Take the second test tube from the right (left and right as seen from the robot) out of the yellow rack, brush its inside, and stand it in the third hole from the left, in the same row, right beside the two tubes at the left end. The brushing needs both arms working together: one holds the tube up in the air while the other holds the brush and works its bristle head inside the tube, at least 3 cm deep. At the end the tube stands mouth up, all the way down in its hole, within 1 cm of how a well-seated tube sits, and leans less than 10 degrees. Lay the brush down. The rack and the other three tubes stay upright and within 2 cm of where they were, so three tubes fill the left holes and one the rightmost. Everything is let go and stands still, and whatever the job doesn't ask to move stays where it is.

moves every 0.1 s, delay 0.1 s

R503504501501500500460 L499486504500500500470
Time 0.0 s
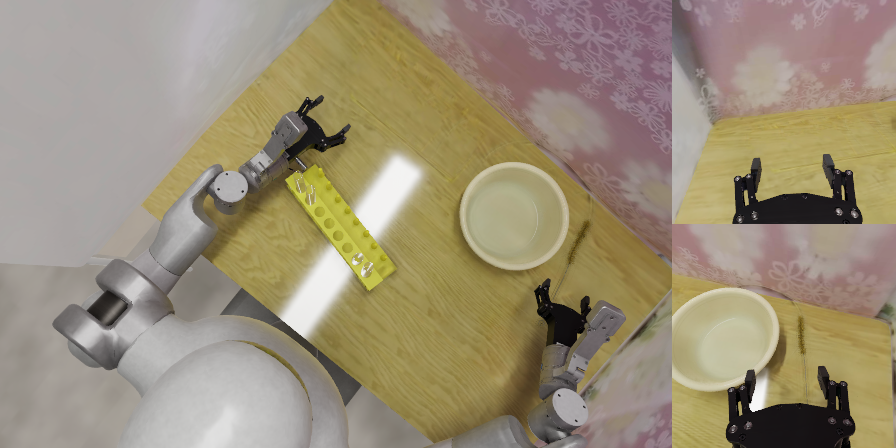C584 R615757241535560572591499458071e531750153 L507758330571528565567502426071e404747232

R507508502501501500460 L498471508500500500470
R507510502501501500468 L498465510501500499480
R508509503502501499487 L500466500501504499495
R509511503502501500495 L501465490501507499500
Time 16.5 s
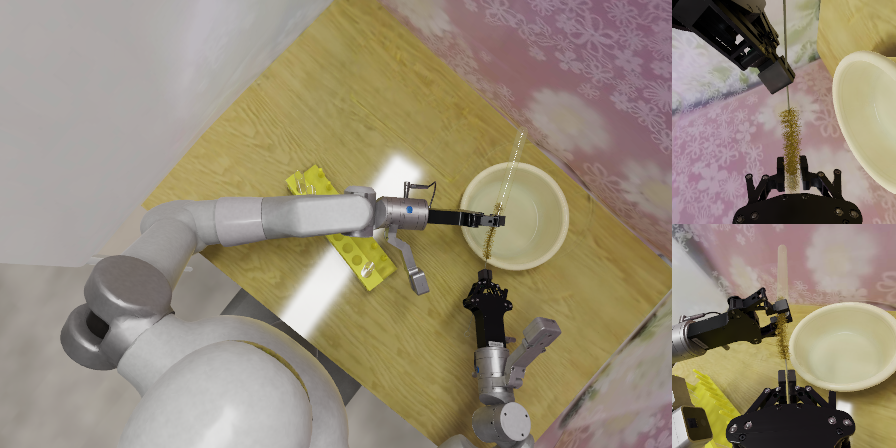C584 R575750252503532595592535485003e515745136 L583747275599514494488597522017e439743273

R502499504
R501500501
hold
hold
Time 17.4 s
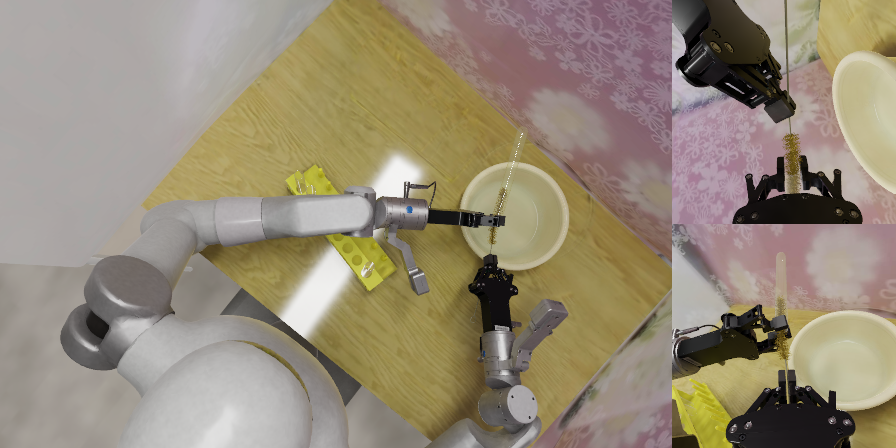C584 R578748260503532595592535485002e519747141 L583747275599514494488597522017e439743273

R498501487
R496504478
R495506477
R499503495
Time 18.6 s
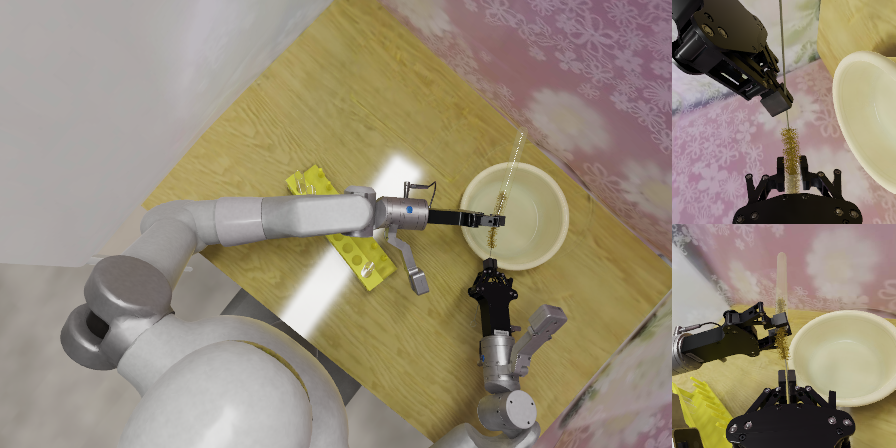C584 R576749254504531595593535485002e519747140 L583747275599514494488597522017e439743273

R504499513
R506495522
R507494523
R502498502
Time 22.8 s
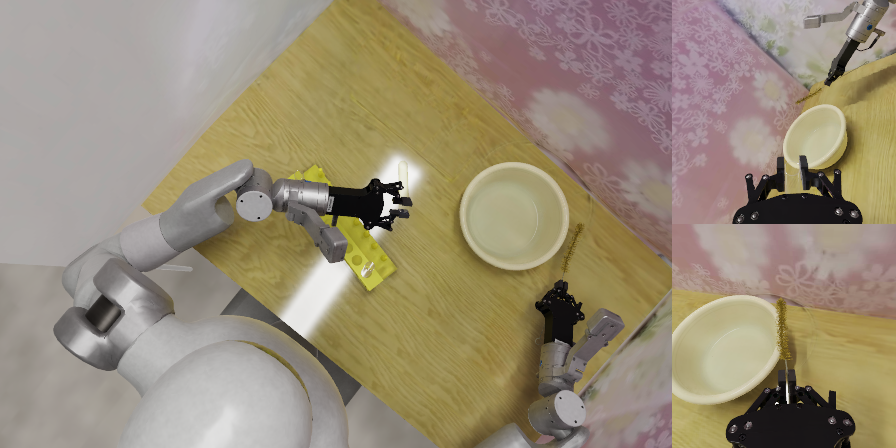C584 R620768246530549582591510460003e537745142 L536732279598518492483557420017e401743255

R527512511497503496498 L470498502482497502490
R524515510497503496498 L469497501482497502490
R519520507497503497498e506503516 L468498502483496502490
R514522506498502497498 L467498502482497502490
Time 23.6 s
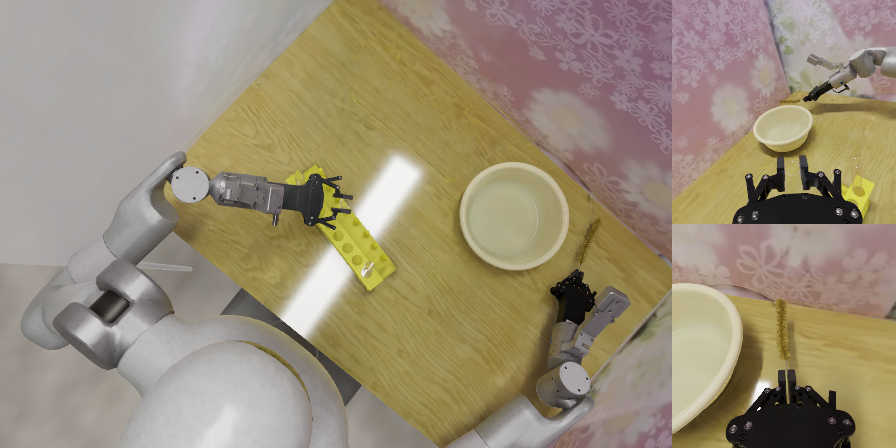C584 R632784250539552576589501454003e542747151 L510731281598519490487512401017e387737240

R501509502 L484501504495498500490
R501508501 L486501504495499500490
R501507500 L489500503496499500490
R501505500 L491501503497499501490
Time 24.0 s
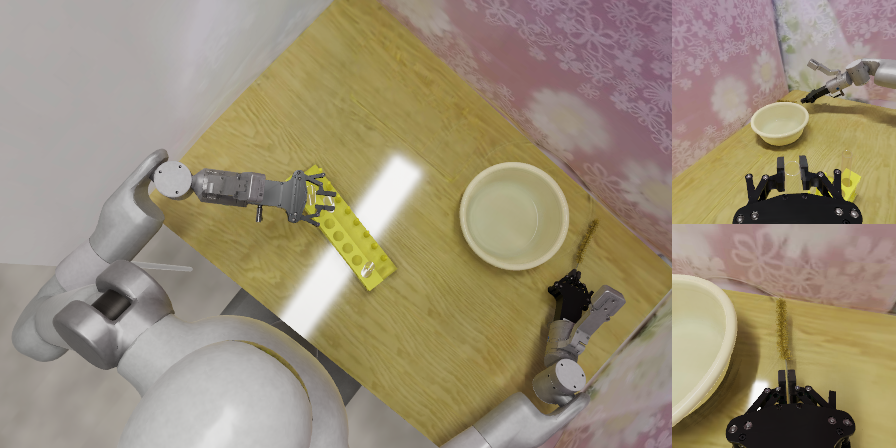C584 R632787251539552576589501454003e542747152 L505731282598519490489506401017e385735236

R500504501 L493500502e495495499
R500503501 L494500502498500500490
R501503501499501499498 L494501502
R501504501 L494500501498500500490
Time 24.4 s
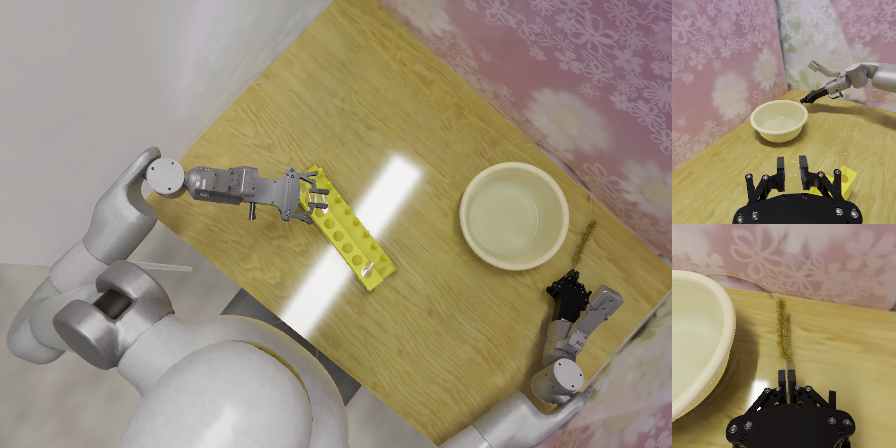C584 R632788250540553575588500453003e542747152 L502731283598519490489502401017e383733235

R500503502 L494500501
R501502501 L496501501
hold
hold
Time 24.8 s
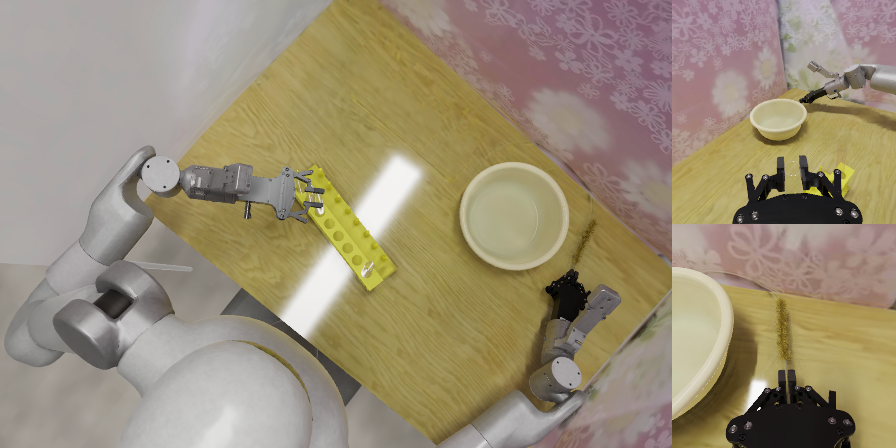C584 R632789251540553575588500453003e541747153 L501731283598519489489501401017e382733235

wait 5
R500501500 L500502500
R500502500 L500504500
R500503500 L500506500
R500503500 L500506499
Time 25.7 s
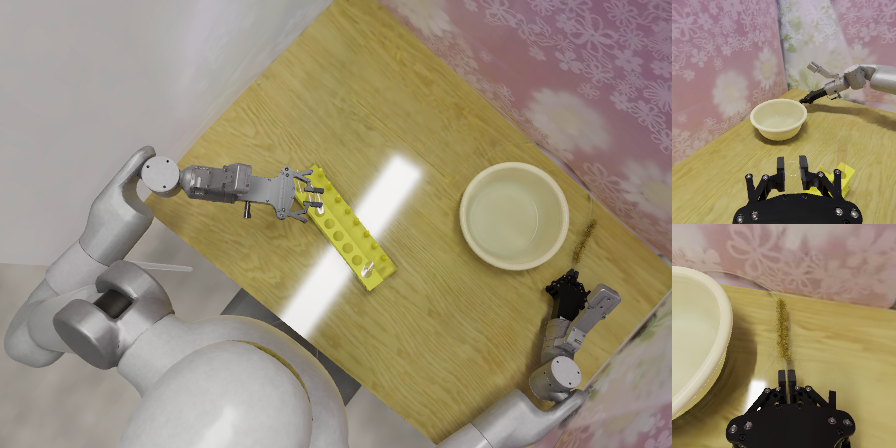C584 R632790251540553575588500453003e542747153 L501732284598519489489501401017e382733234

R500502500 L500506499
R500502500 L500507499
R500502500 L500507499
R500502500 L500507499
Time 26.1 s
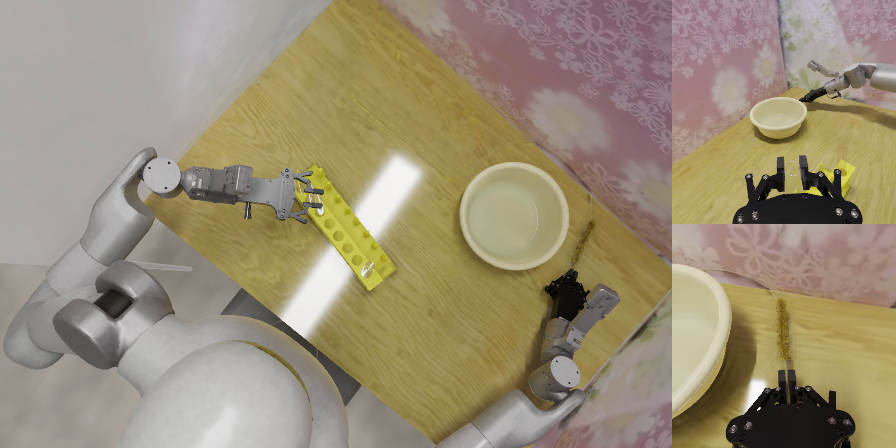C584 R632791251540553575588500453003e542747153 L500734284598519489489501401017e382733234

R500502500 L501507499
R500502500 L501507500
R500502500 L500507500
R500502500 L500507500
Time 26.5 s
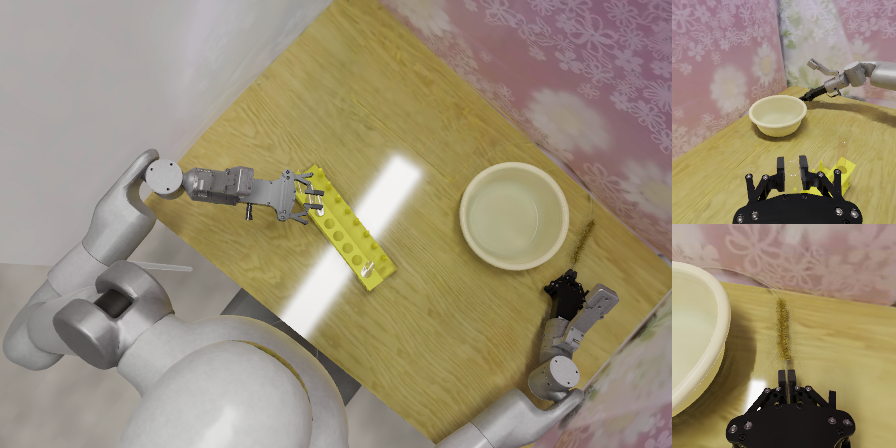C584 R632792251540553575588500453003e542747153 L500737284598519489489501401017e382733233

R500502500 L500507499
R500502500 L500507499
L501506499
R500502500 L501506499
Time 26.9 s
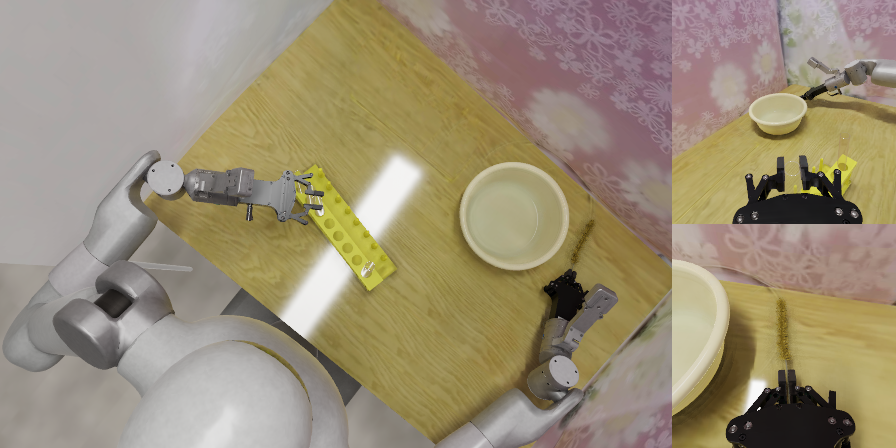C584 R632792251540553575588500453003e542747153 L500739283598519489489501401017e383733233

L500507500
R500502500 L500507500
R500502500 L501507499
R500502500 L501507499
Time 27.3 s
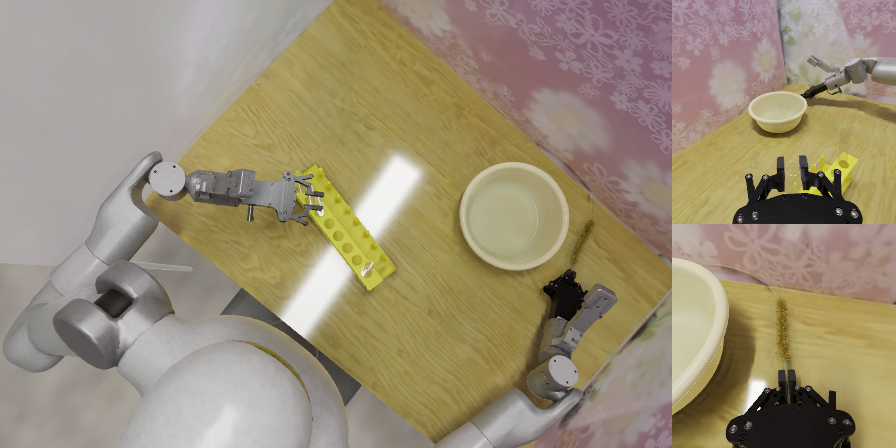C584 R632793251540553575588500453003e542747154 L500741283598519489489501401017e383733232

R500502500 L500506500
L500506500
R500502500 L501507499
L501507499
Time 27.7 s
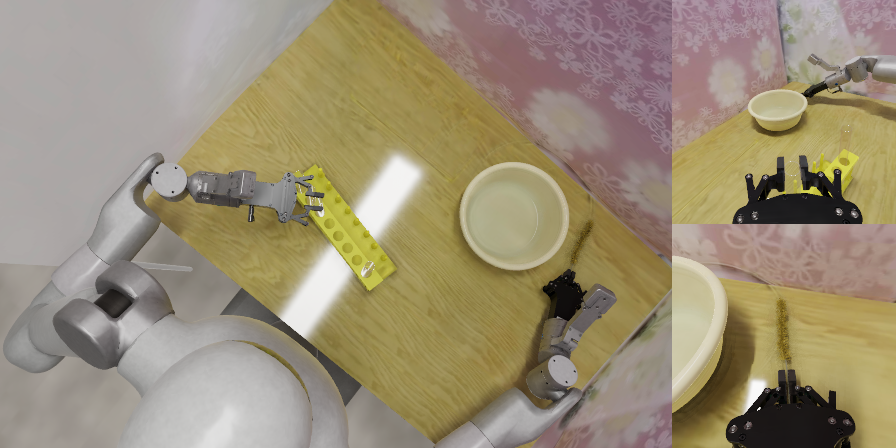C584 R632794251540553575588500453003e542747154 L500744284598519489489501401017e383733232

R499502500 L500506500
R500502500 L500506500
R500502500 L501506499
R500502500 L501507499
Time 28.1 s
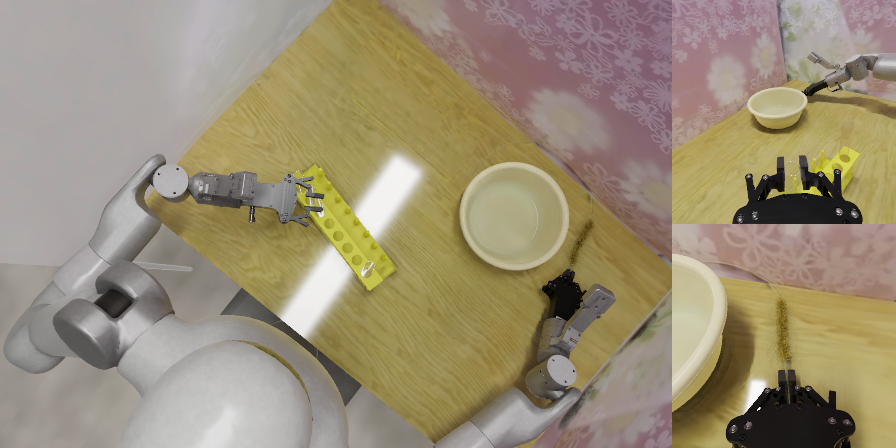C584 R632795251540553575588500453003e541747154 L500747283598519489489501401017e383733232

L501507500
R500502500 L501506500
R500502500 L500506500
R500502500 L500506500
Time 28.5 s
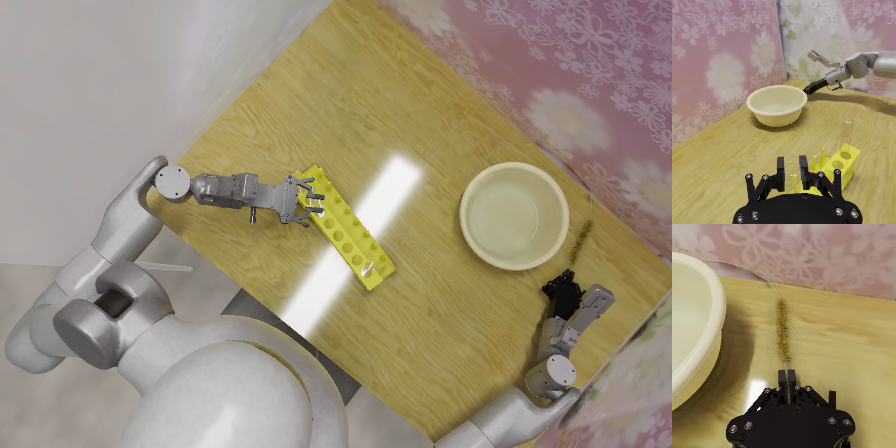C584 R632795251540553575588500453003e542747154 L500749284598519489489501401017e384733231

R500502500 L501505499
R500503500 L501505499
R500504500 L501506500
R500503500 L501505500
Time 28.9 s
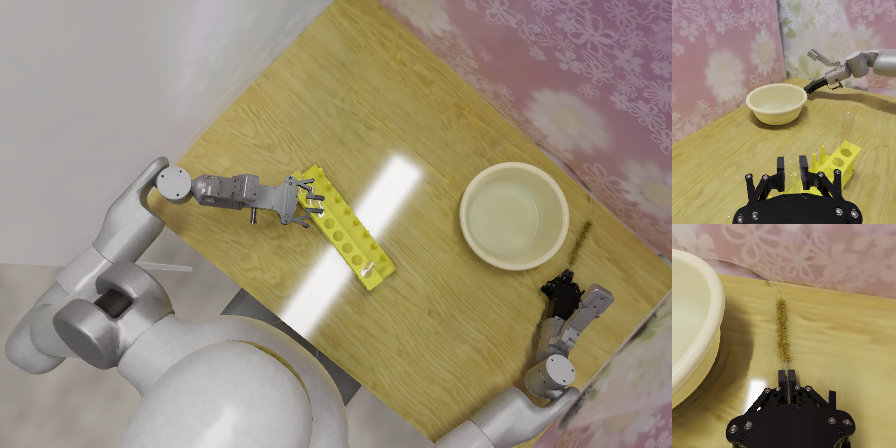C584 R632796251540553575588500453003e542747154 L500751283598519489489501401017e384734231

Le497498502
Le497497502
hold
hold
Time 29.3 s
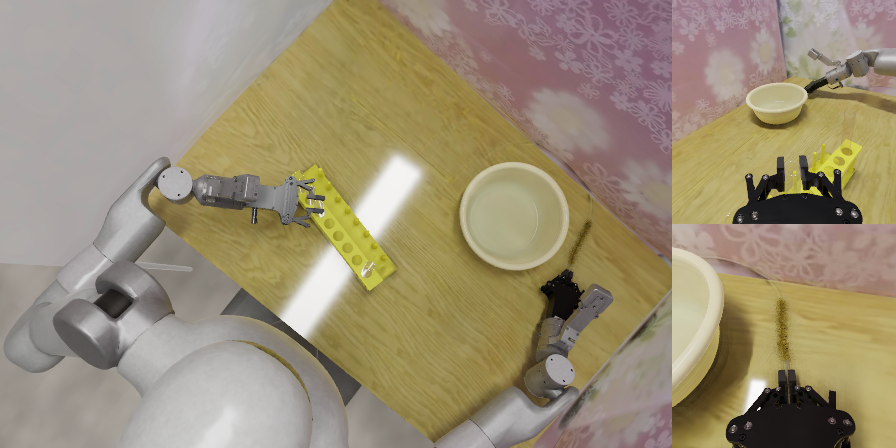C584 R633797251540553575588500453003e542747154 L500752283598519489489501401017e383733232

hold
R500501500500500500524 L500500500499500500524
R500501500500500500524 L500500500499499500524
R500500500500500500518 L500500500500500500520
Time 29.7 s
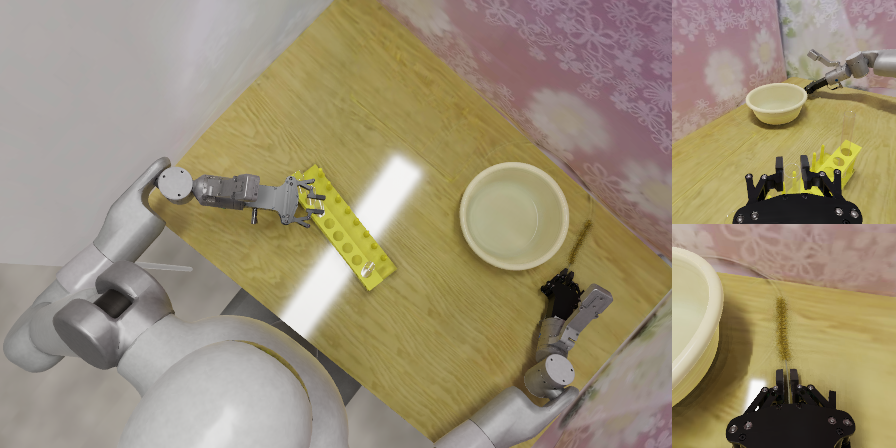C584 R632797251540553575588500453022e542747154 L500752284598519490490500401036e383733232

L500500499500500500505
hold
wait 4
R497482496 L503485501
R495464491 L506470501
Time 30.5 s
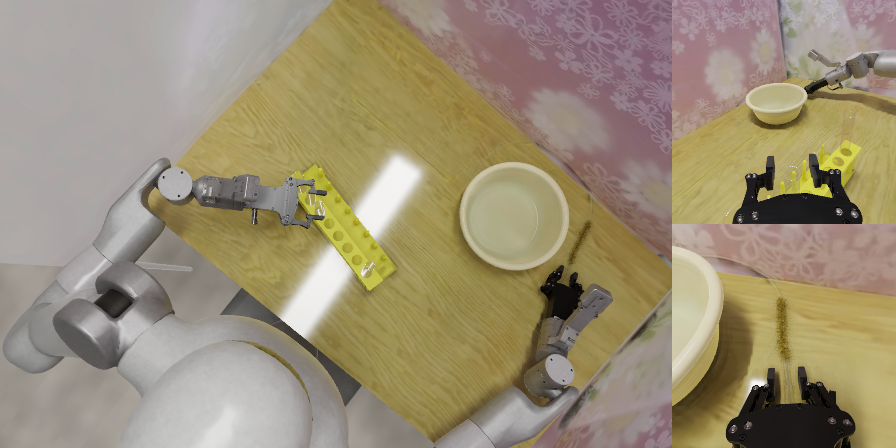C584 R632796251540553575588500453025e541747154 L501751283598519490490499401040e384733232

R495457487 L517467503
R495459486 L526472504
R497477491 L518483501
R499494496 L506493500
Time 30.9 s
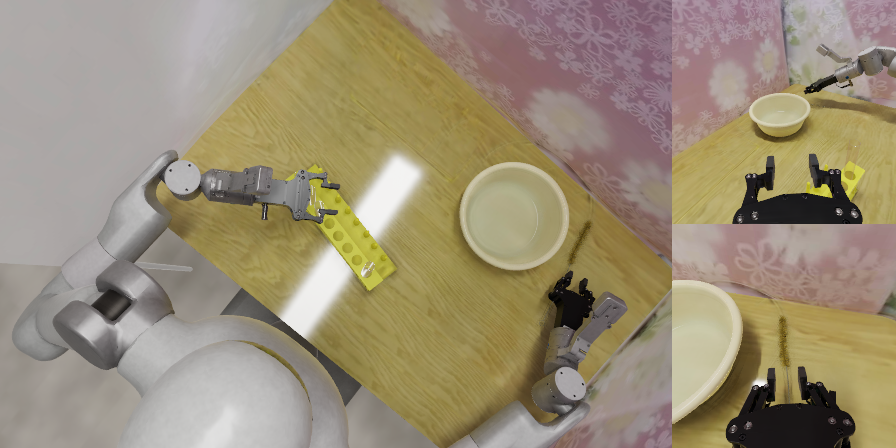C584 R630780247540552575588500453025e540747149 L507740284598519490490499400040e385735237

R498502498
hold
hold
hold
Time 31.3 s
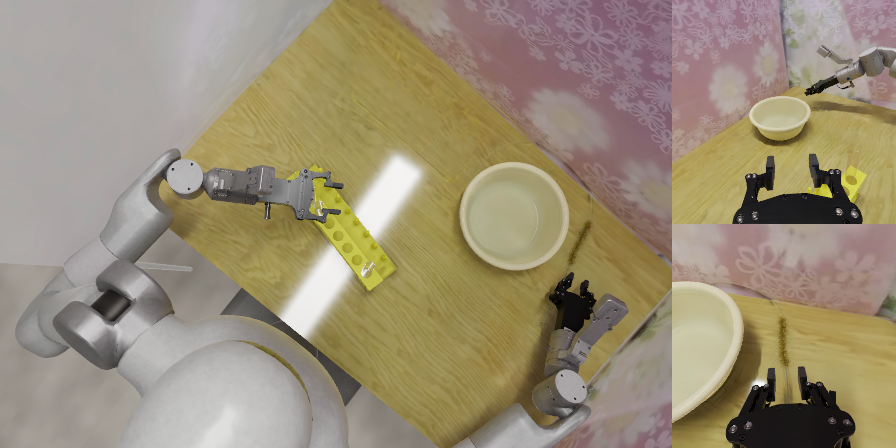C584 R630779247540552575588499453025e540746148 L508739284598519490490500401040e386736238

hold
hold
hold
hold
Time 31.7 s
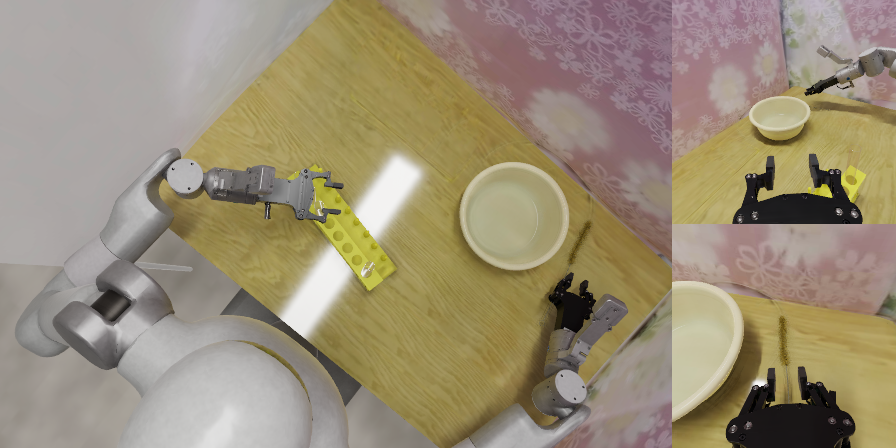C584 R630779247540553575588500453025e540746148 L508739284598519490490500401040e386736238

hold
hold
hold
hold
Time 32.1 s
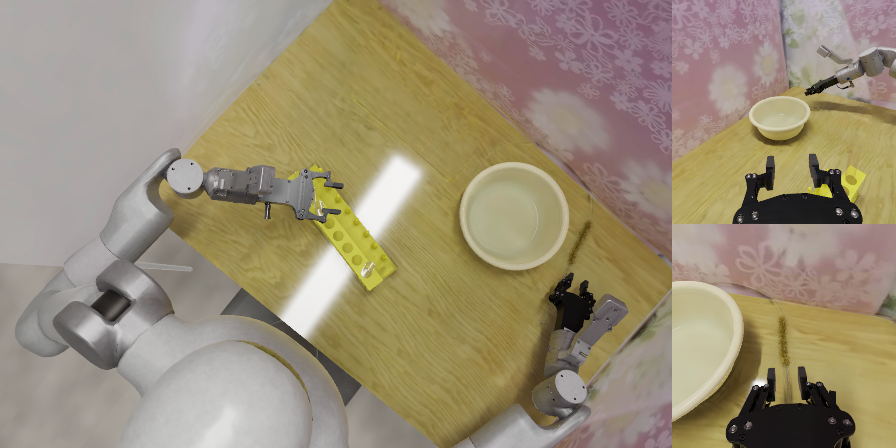C584 R630779246540553575588500453025e540746147 L508739284598519490490500401040e386736238

hold
hold
hold
hold
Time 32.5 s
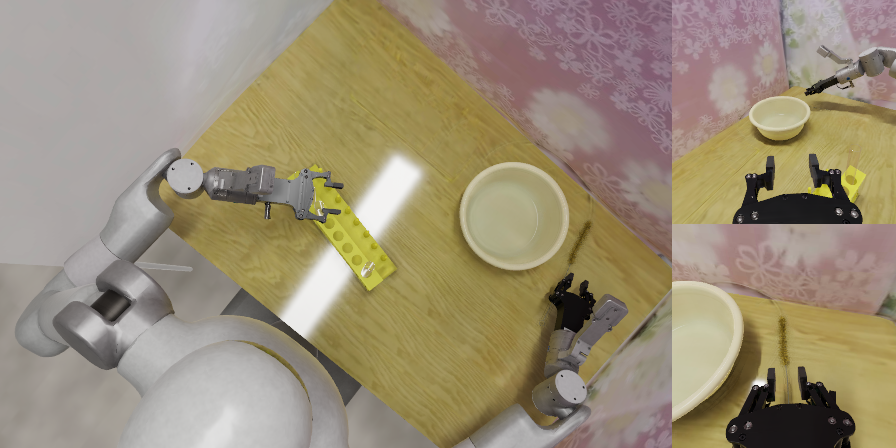C584 R630779246540553575588500453025e540746147 L508739284598519490490500401040e386736238

done
